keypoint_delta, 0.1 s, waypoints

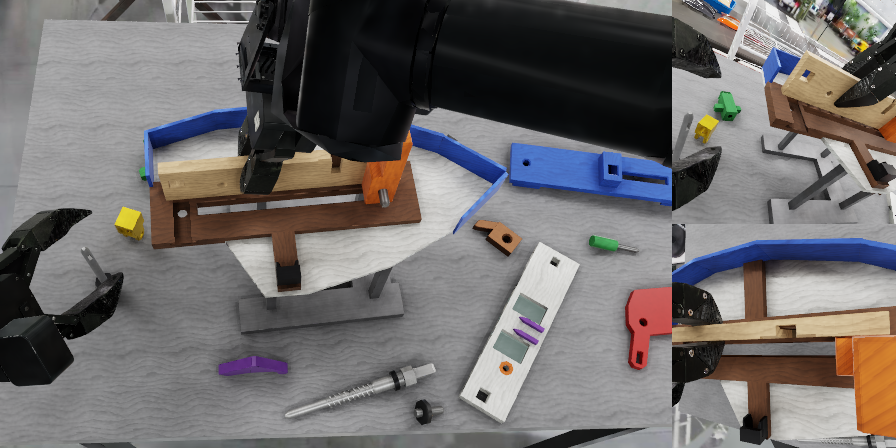R -37 661 343, -26 97 -4, 14 0 -99, 13. L -187 720 287, 46 48 75, 36 67 -65, 72. Camera 867, 8 91 40, 100 -8 0

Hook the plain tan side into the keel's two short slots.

R500501500500500508503499490 L500500500498497502502502496
